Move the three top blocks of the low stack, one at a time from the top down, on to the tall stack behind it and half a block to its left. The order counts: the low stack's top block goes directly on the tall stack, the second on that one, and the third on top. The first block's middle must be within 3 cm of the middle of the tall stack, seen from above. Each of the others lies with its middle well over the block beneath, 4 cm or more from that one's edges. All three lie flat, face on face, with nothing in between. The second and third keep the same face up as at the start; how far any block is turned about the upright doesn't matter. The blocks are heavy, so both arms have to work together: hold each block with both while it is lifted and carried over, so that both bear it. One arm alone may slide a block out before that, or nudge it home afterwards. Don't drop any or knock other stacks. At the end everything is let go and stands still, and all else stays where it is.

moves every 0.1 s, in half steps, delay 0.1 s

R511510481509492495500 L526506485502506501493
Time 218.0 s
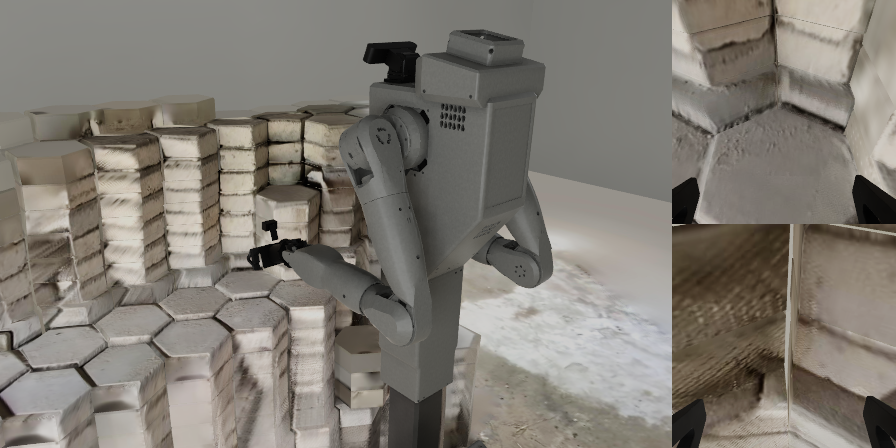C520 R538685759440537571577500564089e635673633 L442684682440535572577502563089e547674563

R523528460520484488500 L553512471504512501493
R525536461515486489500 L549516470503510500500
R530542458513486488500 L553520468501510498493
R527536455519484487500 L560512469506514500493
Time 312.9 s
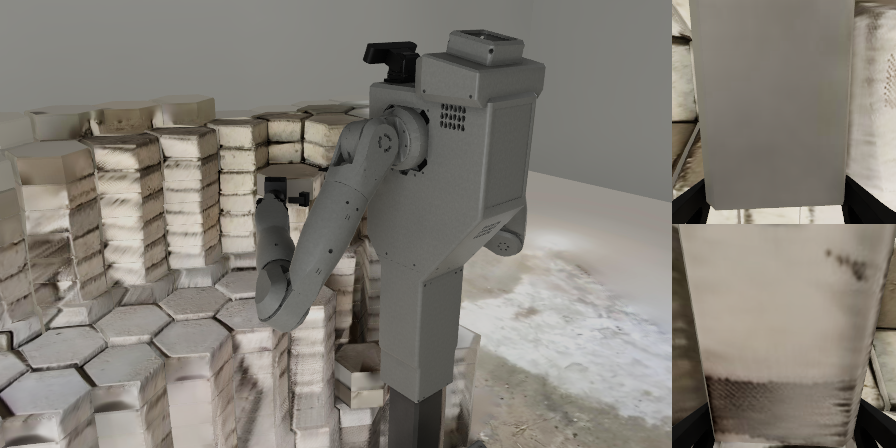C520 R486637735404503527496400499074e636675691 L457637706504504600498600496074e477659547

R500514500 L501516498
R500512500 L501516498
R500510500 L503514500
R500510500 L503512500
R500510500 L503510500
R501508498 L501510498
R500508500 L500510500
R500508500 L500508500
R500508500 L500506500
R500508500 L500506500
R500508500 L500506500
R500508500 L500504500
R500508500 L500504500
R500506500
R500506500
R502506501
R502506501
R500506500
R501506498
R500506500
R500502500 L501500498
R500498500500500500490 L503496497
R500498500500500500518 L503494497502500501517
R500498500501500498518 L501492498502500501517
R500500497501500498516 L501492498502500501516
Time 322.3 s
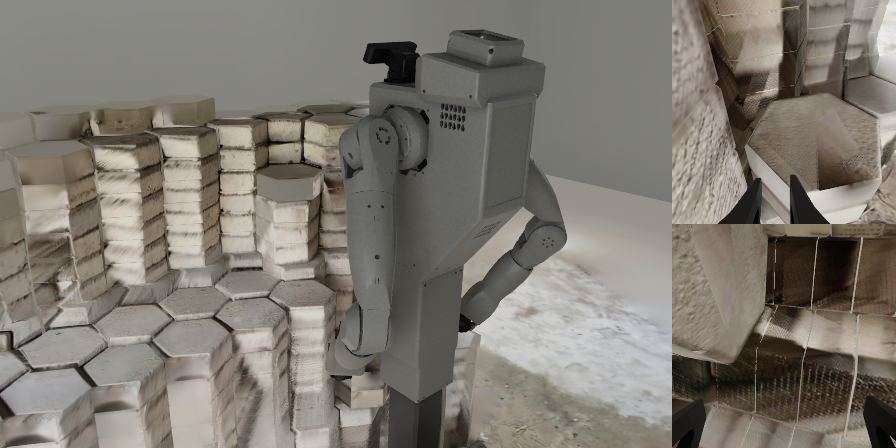C520 R559772716406529520471404504089e662666673 L510763670508531595599504490017e526669544

R495540496 L497548513
R494536495 L501546514
R497546497 L501558514501500498500
R498558499 L498578506
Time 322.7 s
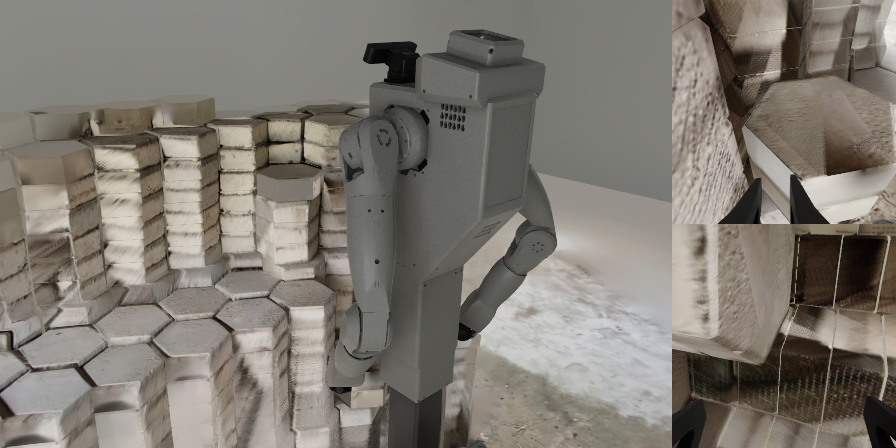C520 R560780716407530520470405504089e656670673 L509772671507529595600504491017e527673552

R494540498498498499500 L500548513
R491530498 L500536516500500497500
R494526498 L500534513
R494530498 L499538507
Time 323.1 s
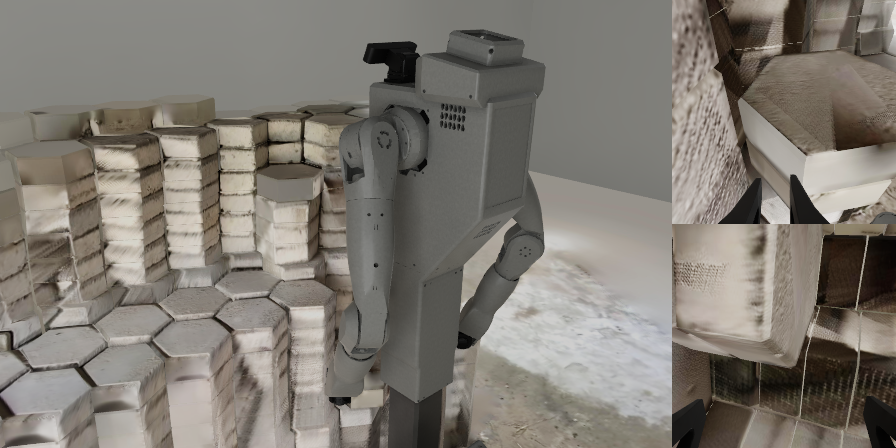C520 R562789716407531519469405504089e646674675 L509785671507531595600502492017e526677563

R492524494 L501528508
R491518495 L501522508
R491512495497500500500 L502518507
R493512496 L503516505501500498500
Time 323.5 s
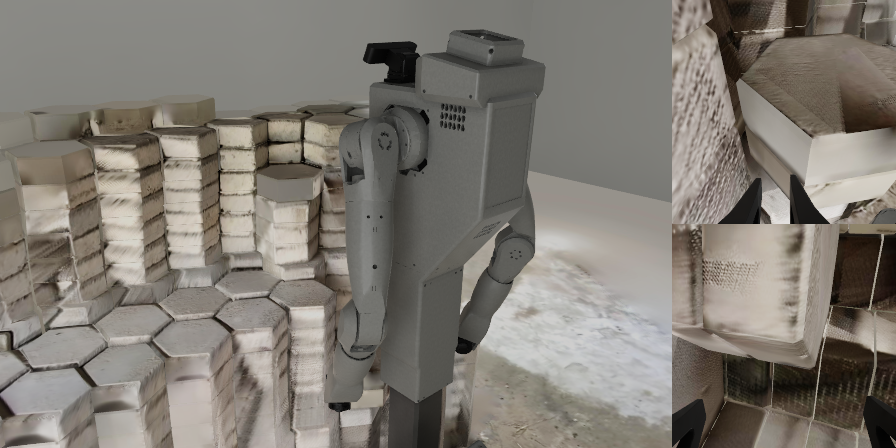C520 R562794716407531519469405505089e640677675 L508791672506532595600501493017e525679569

R494512495 L503516505
R494512495 L503516505
R492510494 L502514507
R491506495 L500508506
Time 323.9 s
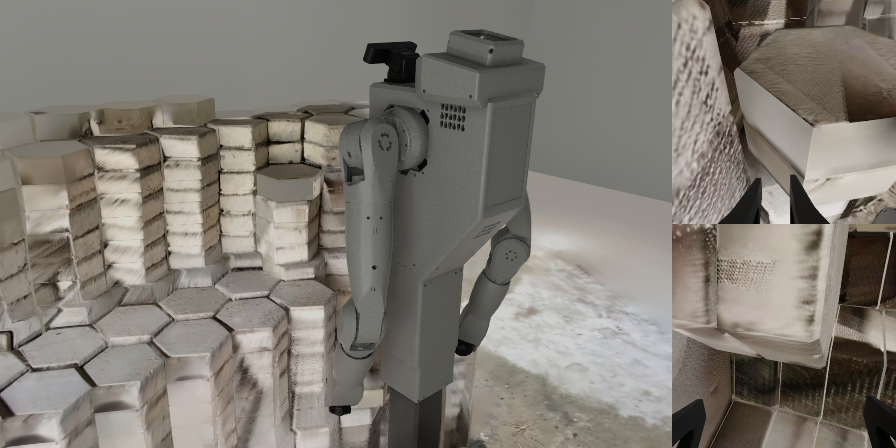C520 R563797716407532520468405505089e637678676 L508794672506531595600501493017e525680574

R491502495 L503502505
R491498495 L505500504
R492498494 L504500501
R492498494 L504500501
R494498495 L504498501
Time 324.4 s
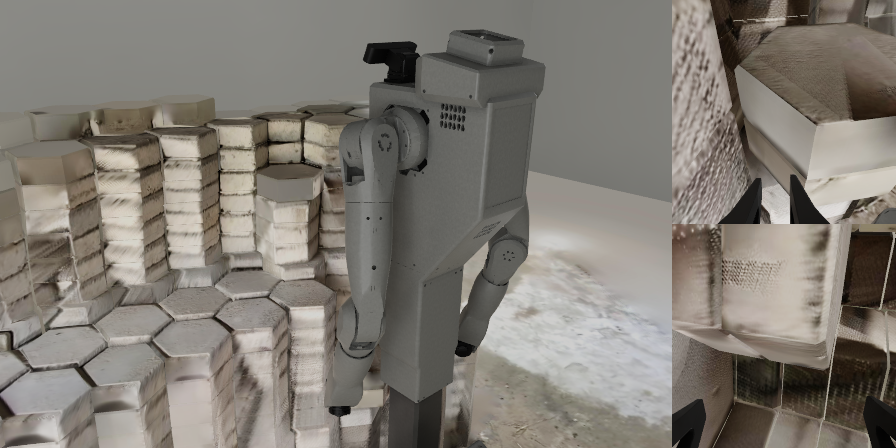C520 R562797716407532519468405505089e635678676 L508795672506531595600501493017e525681575

R495500496
hold
hold
hold
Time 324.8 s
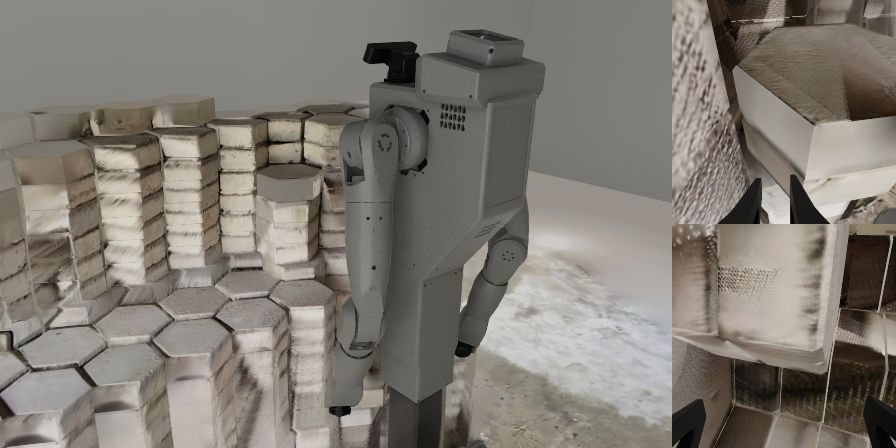C520 R561797716407532519469405506089e635678676 L508795672507531595600501493017e525681576

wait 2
L499504517
L499510533
L499510548498498499500
L498504556
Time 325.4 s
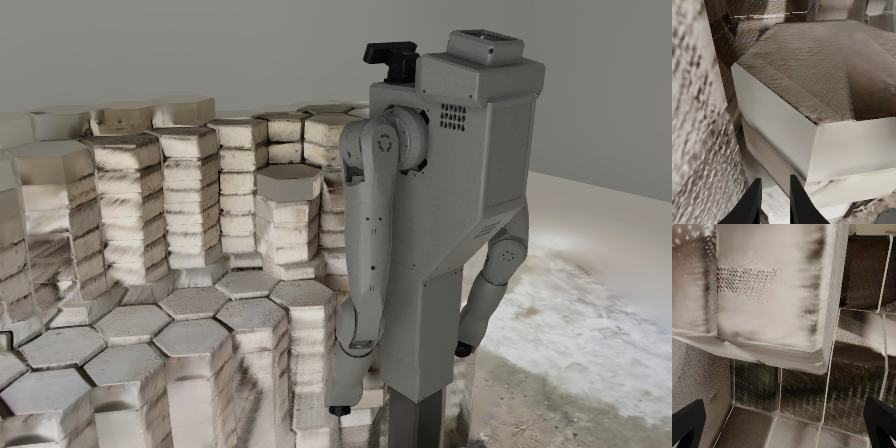C520 R561797716407532519469405506089e635678676 L508796675507532595600500493017e524681579

L500502534
L502506520
L503508513
L501510511
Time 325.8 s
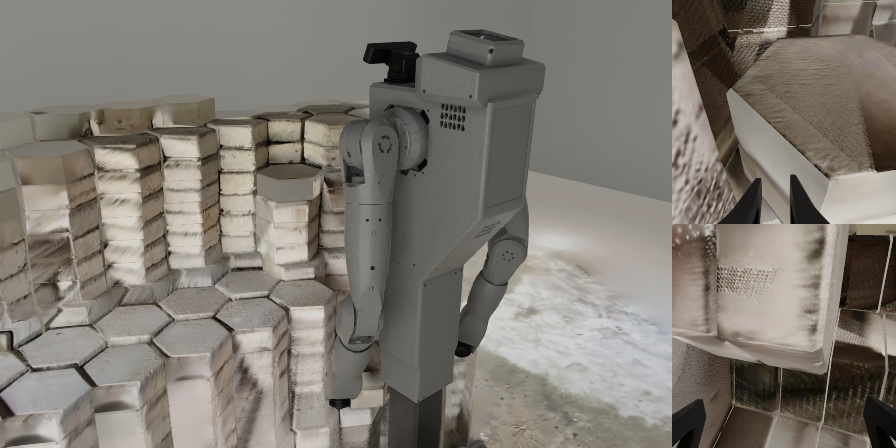C520 R561797716407532519469405506089e635678676 L508796683507531595600500493017e524682585

L501506514
L504502514500500500518
L500496516502500501518
L496498507500500500520
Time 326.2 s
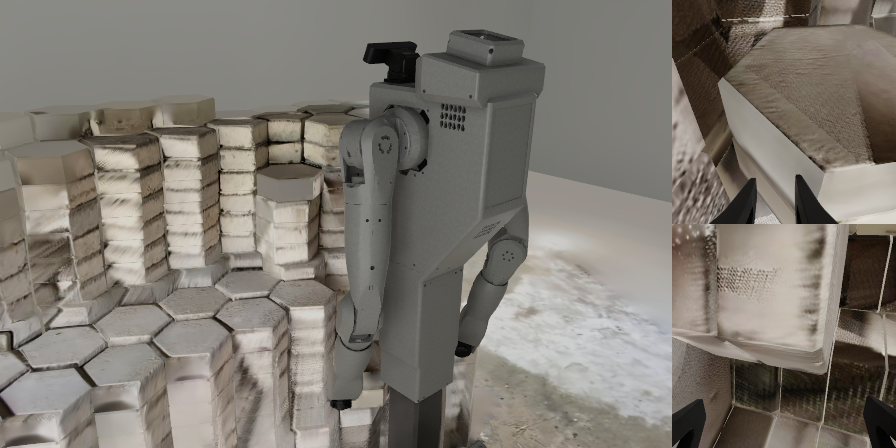C520 R561797716407532519469405506089e635678676 L509798684507532594600500493027e524683588

L499500502500500500510
L497500500500500500506
hold
hold
